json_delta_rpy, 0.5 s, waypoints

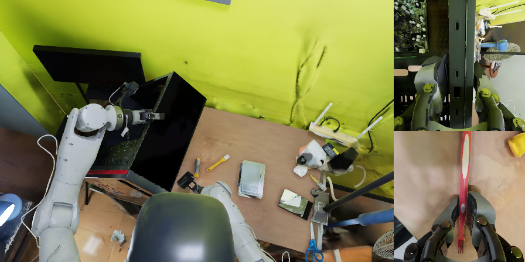R 395 -22 13, 22 27 -94, 79 -62 1, 9. L 566 141 390, 39 -74 -54, -14 -63 76, 28. Camera 70 -29 1368, 42 3 -91, 9 -100 1

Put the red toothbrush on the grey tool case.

{"right": {"position": {"x": -1.6, "y": -4.5, "z": 20.9}, "rotation": {"roll": -0.1, "pitch": 0.0, "yaw": 0.0}, "grip": 0.00}, "left": {"position": {"x": 2.2, "y": 0.0, "z": 11.8}, "rotation": {"roll": -0.8, "pitch": -1.3, "yaw": 0.1}, "grip": 0.00}}
